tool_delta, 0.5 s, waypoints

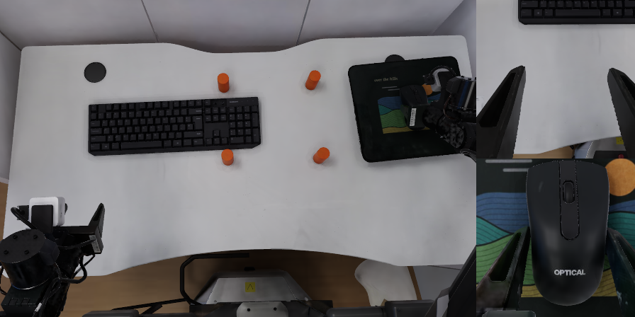R 428 869 312, -4 83 55, 100 0 7, 57. L -278 685 53, -2 68 73, 100 0 2, 59. Camera 945, 0 98 21, 100 0 0

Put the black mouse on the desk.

R458418415500499501485 L500500500500500500501
